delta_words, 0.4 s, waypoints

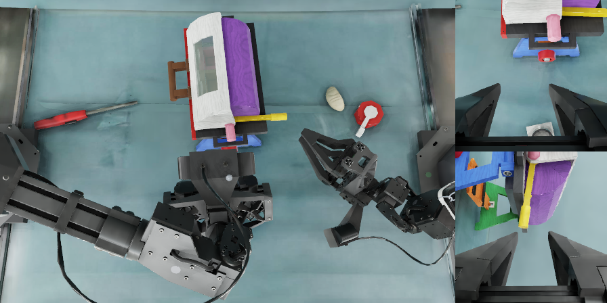R 137 644 191, -79 1 61, -2 -100 -1, 29. L -20 618 122, -7 73 68, 100 1 9, 48. Camera 783, 0 97 26, 100 0 0

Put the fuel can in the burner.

R right 2 up 1 near 1 tipaway 0 open 1 L left 13 down 5 near 8 tipnear 4 open 2
